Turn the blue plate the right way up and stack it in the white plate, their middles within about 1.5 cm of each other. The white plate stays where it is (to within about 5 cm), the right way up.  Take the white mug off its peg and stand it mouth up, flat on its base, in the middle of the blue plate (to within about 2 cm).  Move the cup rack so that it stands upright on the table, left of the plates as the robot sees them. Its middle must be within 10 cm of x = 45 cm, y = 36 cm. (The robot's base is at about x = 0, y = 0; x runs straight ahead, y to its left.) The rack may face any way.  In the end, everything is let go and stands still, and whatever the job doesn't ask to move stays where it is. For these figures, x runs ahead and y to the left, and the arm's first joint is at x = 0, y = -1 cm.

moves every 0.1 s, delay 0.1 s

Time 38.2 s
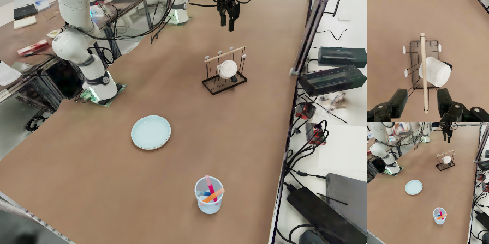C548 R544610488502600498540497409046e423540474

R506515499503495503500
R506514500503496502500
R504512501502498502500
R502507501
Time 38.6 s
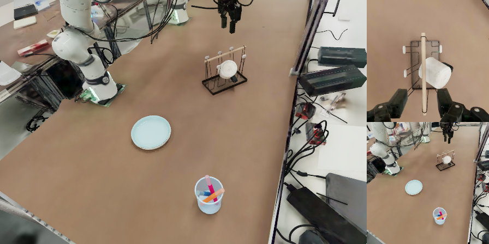C548 R545613487501600499544499410046e425542473

hold
R499497500
R498496500
R497497499
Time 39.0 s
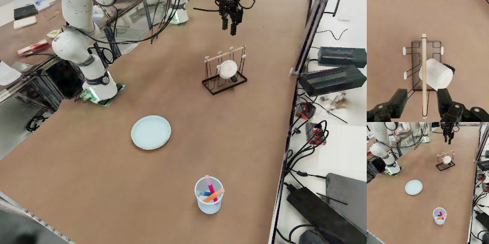C548 R546614488500600500544501410046e427544472

R497499499
R497500498
R497500498
R497500498
R497500499
R497500499
R497500499
R497500499
R497505500
R499510500
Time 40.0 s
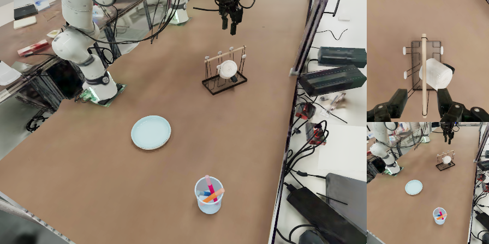C548 R545614487499600500544500410046e427544472

R501524501500500499485
R504536502500500498485
R506550502500501498485
R507560502
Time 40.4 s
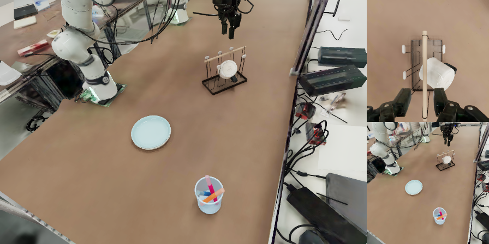C548 R544621488499600500545500411033e426544472

R508560502
R510559502
R510549502501502498500
R511541502501503498500
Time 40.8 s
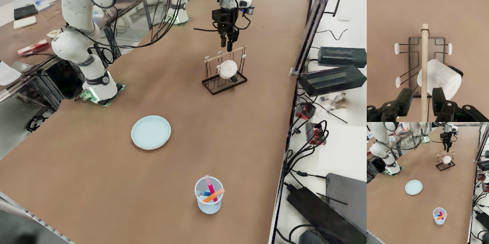C548 R544637488499600499546500411031e427545470

R511530501501503498500
R511523501501503498500
R511515501501503498500
R511511501500503498500
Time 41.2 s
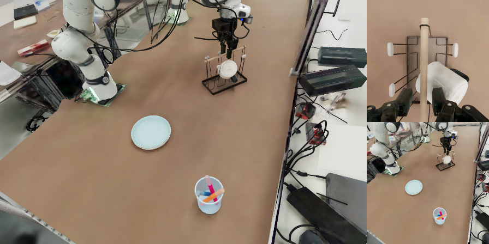C548 R544645488498600500546501411031e429547470

R511508501500503498483
R511507501500503498483
R511507501501503498484
R511507501501503498494
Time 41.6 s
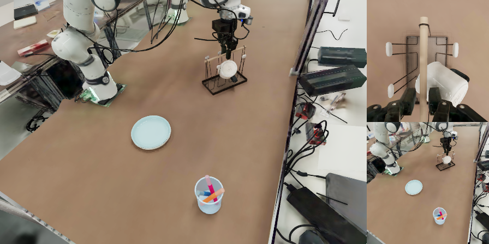C548 R544646488499600500546500411017e429547469

R509507502501502499486
R507505502500501499486
R506502501500501499486
R505499501500500500489
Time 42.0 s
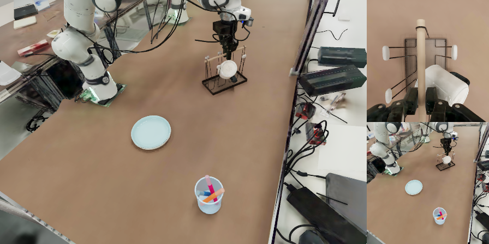C548 R545647488500600500544500410011e430548469

R505498500500500500489
R505496500500500500489
R502490501
R500485502
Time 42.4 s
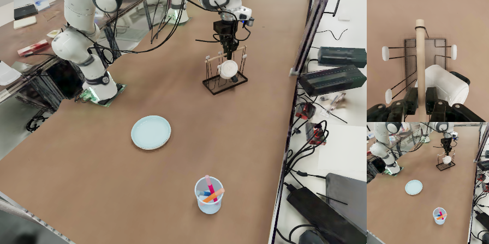C548 R546647488500600500544500410011e430549469

R494475507
R489466511
R478459519500501500490
R467453525500502501490
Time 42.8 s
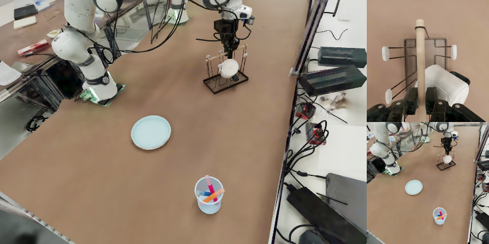C548 R547646490501600500544500410011e430548470

R455454531500503501490
R445458535500503502490
R438467536500504502490
R436474534500504502490
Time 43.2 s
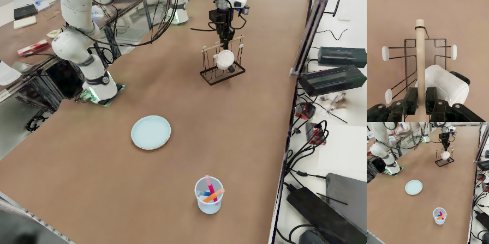C548 R541637499502600500541500409011e425542473

R438481532500504501490
R440486531500504501490
R442492530500504500490
R443495530500504500490
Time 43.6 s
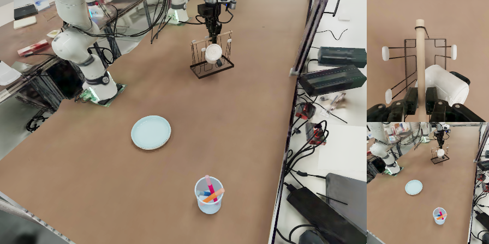C548 R528635510500600500539500408011e416534477

R447501527500504500490
R450506524500504500490
R458510518500503499490
R464513513
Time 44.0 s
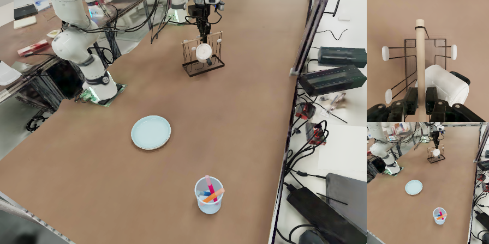C548 R516639520500600500536500407011e410530480

R473511507
R479509502
R485505499
R488502497
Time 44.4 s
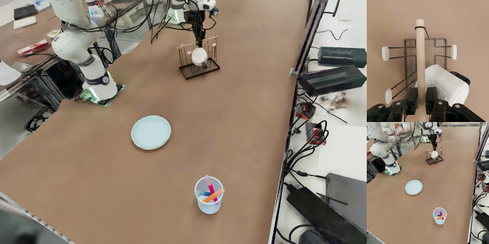C548 R511646523500600500536500407011e409529481

R491500496
R492501496
R492501496
R492502496
R492502496500501500517
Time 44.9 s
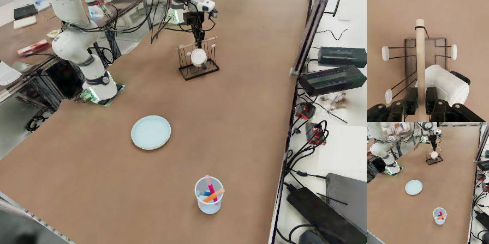C548 R510647524500600500536500407011e409529481

R492502496500501500517
R492498496500501500517
R491495495499501500512
R491485493500500501500
